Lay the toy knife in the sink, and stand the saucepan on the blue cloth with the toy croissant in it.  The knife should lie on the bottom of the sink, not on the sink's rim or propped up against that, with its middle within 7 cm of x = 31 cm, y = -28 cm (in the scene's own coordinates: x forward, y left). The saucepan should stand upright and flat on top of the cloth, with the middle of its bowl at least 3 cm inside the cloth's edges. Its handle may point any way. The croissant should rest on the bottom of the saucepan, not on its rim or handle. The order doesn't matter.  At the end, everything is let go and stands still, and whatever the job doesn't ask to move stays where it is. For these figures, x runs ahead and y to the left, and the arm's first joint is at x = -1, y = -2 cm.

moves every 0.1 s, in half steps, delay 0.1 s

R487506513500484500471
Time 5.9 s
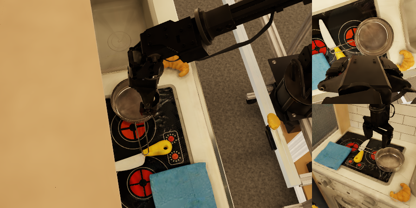C566 R498653316496600502490502400056

R470514527500464500471
R464518535498462499484
R461522538498464499500
R462522536498464499500
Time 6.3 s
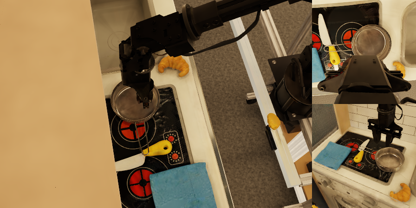C566 R495655320498600500515501401028

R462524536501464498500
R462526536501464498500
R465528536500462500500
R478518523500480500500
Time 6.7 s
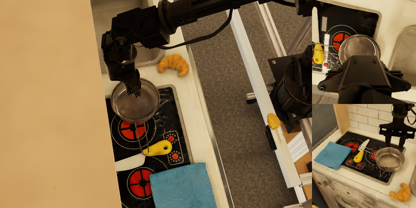C566 R488659327499600499543500410028

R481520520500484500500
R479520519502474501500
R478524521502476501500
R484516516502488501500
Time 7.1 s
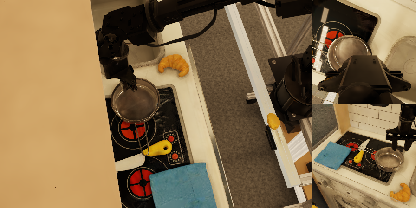C566 R485663330501600499557499418028

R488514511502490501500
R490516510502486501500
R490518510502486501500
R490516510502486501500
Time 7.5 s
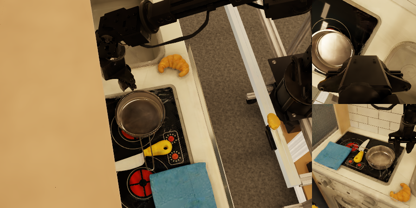C566 R484666331502600499563498423028

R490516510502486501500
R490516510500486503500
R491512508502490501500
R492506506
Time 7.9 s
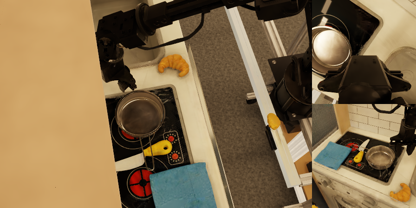C566 R483668332502600499570498428028

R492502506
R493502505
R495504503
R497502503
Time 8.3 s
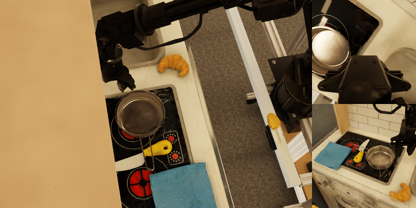C566 R483669332502600499570498429028

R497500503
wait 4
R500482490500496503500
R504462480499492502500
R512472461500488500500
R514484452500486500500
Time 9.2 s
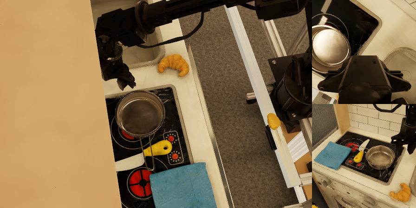C566 R483667332502600499571498430028

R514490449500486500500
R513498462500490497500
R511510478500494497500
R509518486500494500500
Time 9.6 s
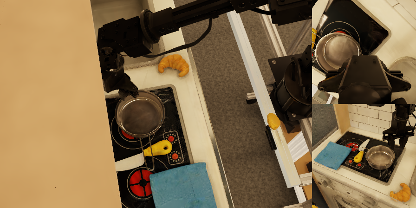C566 R483664325500600499577499436028

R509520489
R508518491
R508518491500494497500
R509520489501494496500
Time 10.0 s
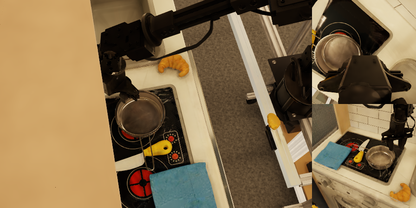C566 R483666325498600499578501437028

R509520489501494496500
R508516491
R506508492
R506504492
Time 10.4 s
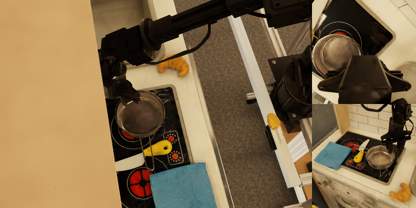C566 R484669324499600499579501439028

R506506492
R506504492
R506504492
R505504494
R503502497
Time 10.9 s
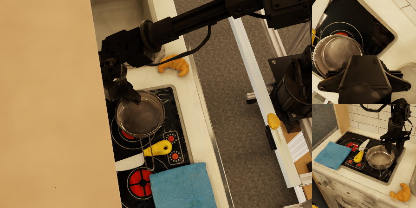C566 R484669323500600500580500439028

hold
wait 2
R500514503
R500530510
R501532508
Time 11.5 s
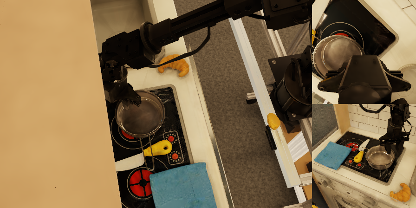C566 R484671323499600500580500440028

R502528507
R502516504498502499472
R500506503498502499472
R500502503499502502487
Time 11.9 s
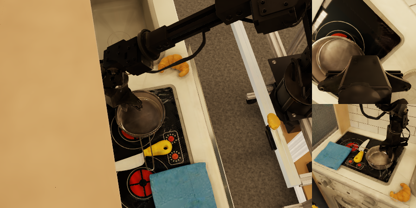C566 R485675323500600500581499441011

R499500504499502502494
R499500504499502502494
R499502504500502500494
R497480503
R496456502
R495436503
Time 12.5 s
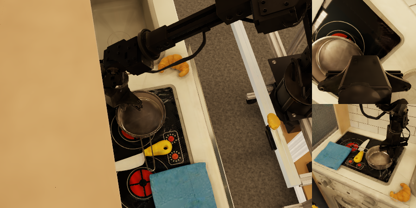C566 R485675323500600500581500441007

R493422502
R490444502
R492474501
R496490502
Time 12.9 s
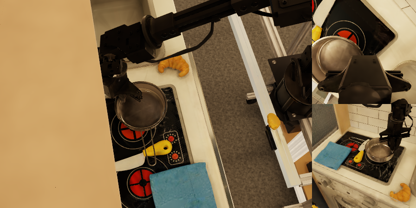C566 R485665323502600499580498441007

R497492500
R497492500
R496490502
R497492500
R497496500
hold
